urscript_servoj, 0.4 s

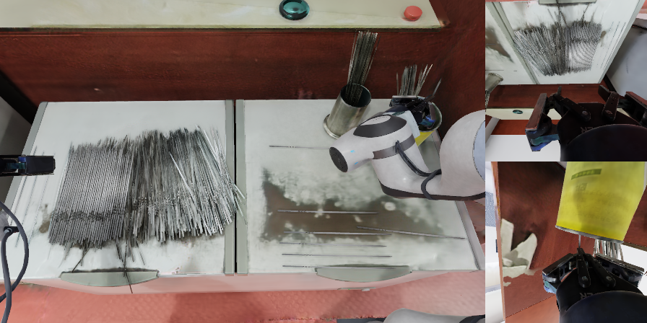R joints -28 11 33 -137 -116 104 134, 597 -515 264, 55 -83 -7, 80 55 -23, 3. L joints 4 -63 6 -158 1 125 8, 347 397 402, 48 -2 -88, 1 100 -2, 88. Camera 79 6 918, 46 -2 -89, -2 -100 1
servoj([-0.4873, 0.1989, 0.5719, -2.3946, -2.0292, 1.8097, 2.3439]) # right
rq_move(247) # right
servoj([0.0653, -1.0948, 0.1064, -2.7653, 0.0110, 2.1745, 0.1345]) # left
rq_move(0) # left

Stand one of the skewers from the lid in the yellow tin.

servoj([-0.4622, 0.1583, 0.5916, -2.4293, -1.9691, 1.8021, 2.3429]) # right
rq_move(184) # right
